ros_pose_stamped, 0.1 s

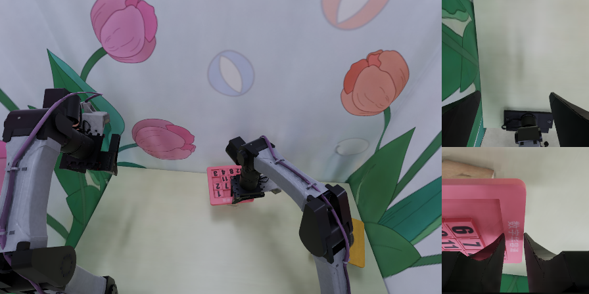R 336 -30 124, 4 1 -100, -98 -20 -4, 23. L 279 360 310, 47 2 -88, 1 -100 -1, 87. Camera -103 -6 815, 70 5 -71, 8 -100 1
right_pose: {position: {x: 0.3364, y: -0.0304, z: 0.1238}, orientation: {x: -0.775, y: 0.631, z: -0.013, w: 0.019}}
right_gripper: {position: 0.0235}
left_pose: {position: {x: 0.2785, y: 0.3604, z: 0.3105}, orientation: {x: -0.970, y: -0.005, z: -0.245, w: 0.008}}
left_gripper: {position: 0.0870}

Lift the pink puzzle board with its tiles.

right_pose: {position: {x: 0.3320, y: -0.0303, z: 0.1001}, orientation: {x: -0.775, y: 0.631, z: -0.004, w: -0.006}}
right_gripper: {position: 0.0000}
left_pose: {position: {x: 0.2786, y: 0.3604, z: 0.3106}, orientation: {x: -0.969, y: -0.005, z: -0.245, w: 0.008}}
